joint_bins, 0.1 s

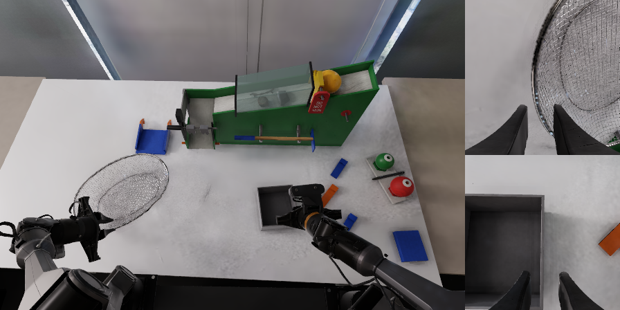R joints 46 74 -31 -33 30 60, 232 -162 104, 49 6 -87, 15 -99 2, 23. L joints 55 71 -29 -28 59 -39, 156 378 107, 30 -23 -92, 91 35 21, 22. Camera 3 0 875, 46 5 -89, 6 -100 -2

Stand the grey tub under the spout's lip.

126 134 129 119 122 136 58 128 128 128 128 128 128 57
